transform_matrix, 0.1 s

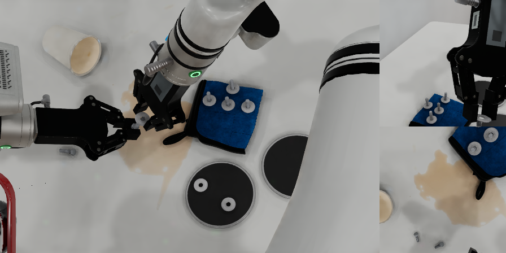R 352 -31 150, -1 48 -88, -81 -52 -28, 20. L 347 -1 118, 19 -81 -56, -97 -23 0, 10. Camera -16 -213 871, 43 15 -89, 3 -99 -15
right matrix: 0.591 -0.806 -0.009 0.352 -0.706 -0.523 0.477 -0.031 -0.390 -0.276 -0.879 0.150; gripper: 0.020
left matrix: 0.132 -0.972 0.192 0.347 -0.544 -0.233 -0.806 -0.001 0.829 0.002 -0.560 0.118; gripper: 0.010

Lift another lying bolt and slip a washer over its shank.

right matrix: 0.589 -0.808 -0.010 0.355 -0.708 -0.521 0.477 -0.029 -0.391 -0.274 -0.879 0.147; gripper: 0.014
left matrix: 0.133 -0.972 0.192 0.347 -0.543 -0.234 -0.806 -0.001 0.829 0.003 -0.559 0.118; gripper: 0.000
